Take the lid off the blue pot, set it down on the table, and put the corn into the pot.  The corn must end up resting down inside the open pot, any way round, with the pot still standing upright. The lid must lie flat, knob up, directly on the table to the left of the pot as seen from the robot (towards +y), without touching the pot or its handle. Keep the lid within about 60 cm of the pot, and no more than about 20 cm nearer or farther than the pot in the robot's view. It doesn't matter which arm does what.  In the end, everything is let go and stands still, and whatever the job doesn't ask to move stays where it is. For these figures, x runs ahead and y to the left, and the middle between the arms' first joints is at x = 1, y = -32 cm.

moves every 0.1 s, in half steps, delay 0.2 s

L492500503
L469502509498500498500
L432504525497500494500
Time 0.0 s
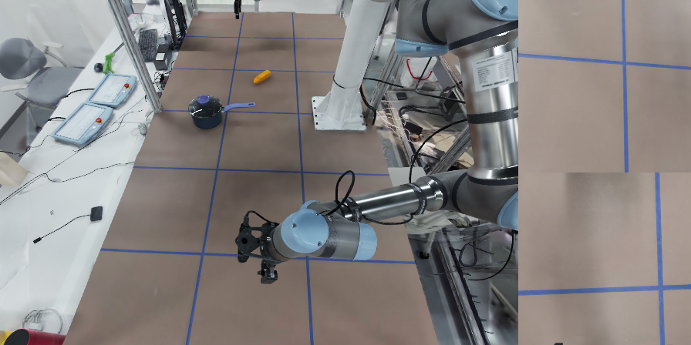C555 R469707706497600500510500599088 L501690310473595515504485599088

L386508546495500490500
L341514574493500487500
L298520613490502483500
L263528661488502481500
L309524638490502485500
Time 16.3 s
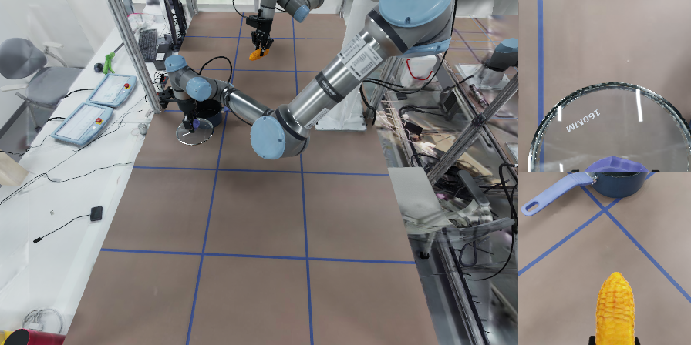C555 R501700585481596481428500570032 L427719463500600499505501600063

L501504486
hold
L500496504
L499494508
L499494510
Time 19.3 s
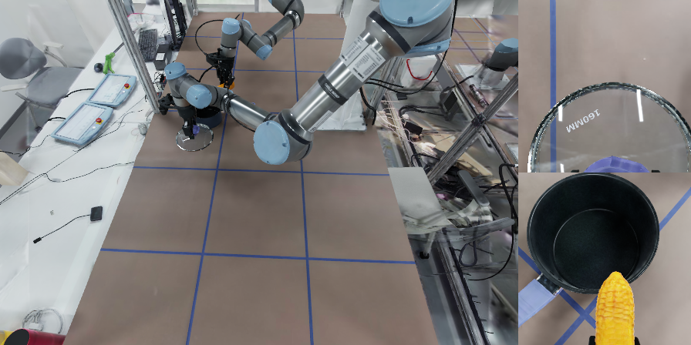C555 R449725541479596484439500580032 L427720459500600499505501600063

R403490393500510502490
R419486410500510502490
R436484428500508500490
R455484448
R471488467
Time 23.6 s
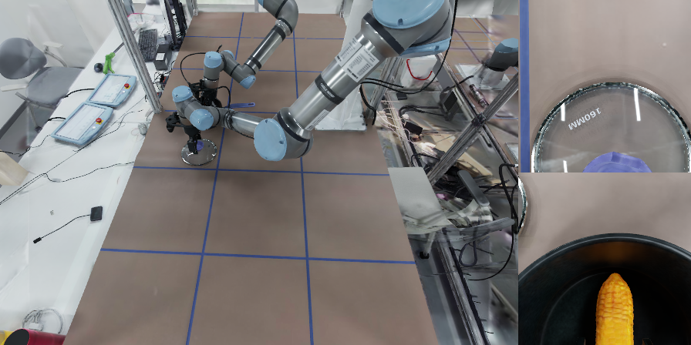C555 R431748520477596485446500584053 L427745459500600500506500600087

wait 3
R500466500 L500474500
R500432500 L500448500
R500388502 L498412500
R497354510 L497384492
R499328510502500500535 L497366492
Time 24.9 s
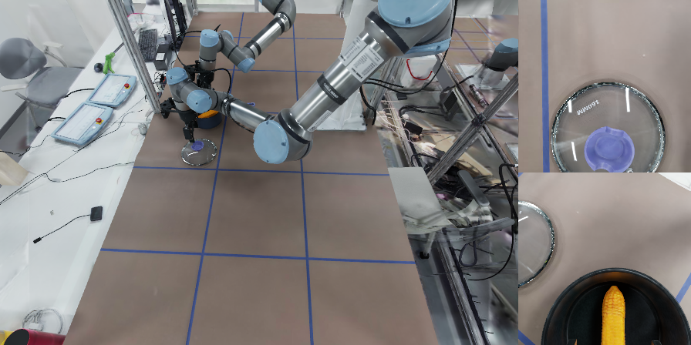C555 R431719518477596485445500584083 L427723460501600500506500600087

R499488508 L499490494
R497496508 L497494494
R499500506 L497498494
R498502504 L498500496
hold
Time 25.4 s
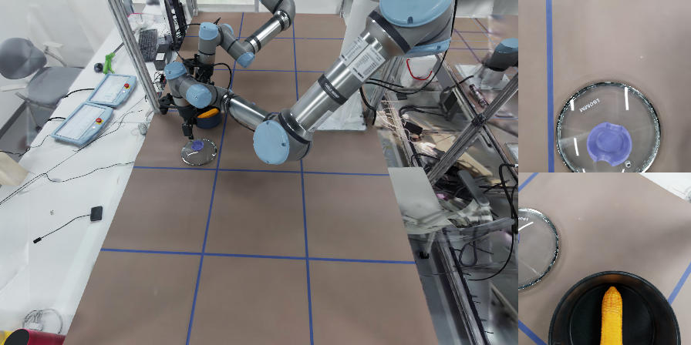C555 R431715519477596485445500584088 L427720460501600500506500600087

hold
hold
hold
hold
hold
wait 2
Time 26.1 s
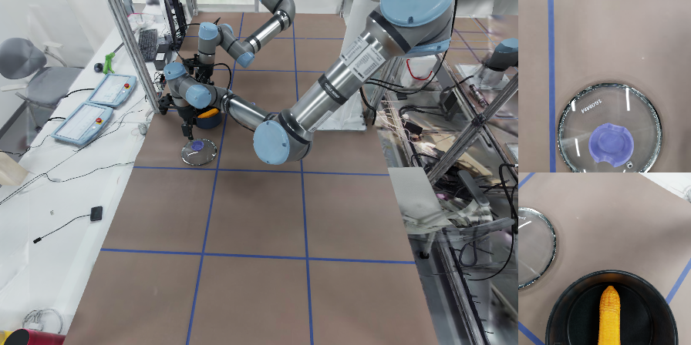C555 R431716519477596485445500584088 L427720459501600500506500600087

hold
hold
hold
hold
hold
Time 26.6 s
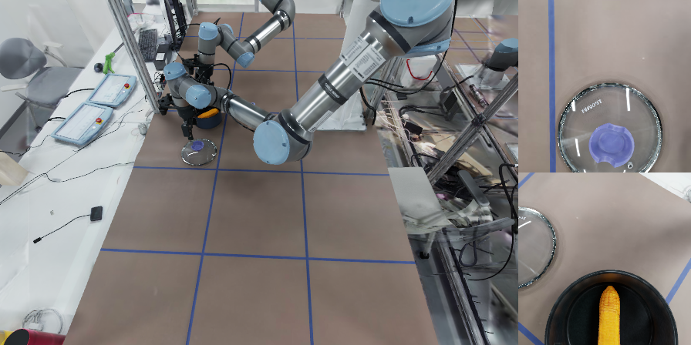C555 R431716520477596485445500584088 L427720459501600500506500600087

hold
hold
hold
hold
hold
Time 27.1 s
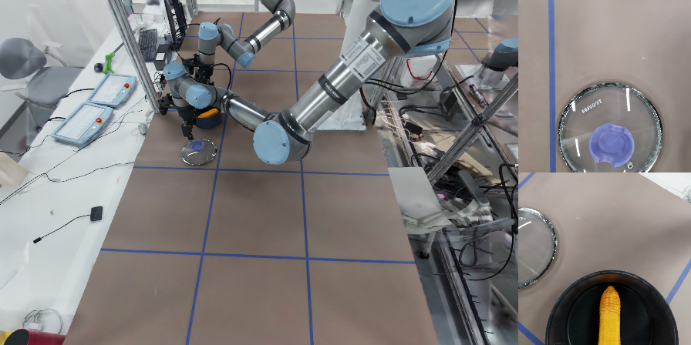C555 R431716519477596485445500584088 L427720459501600500506500600087

done
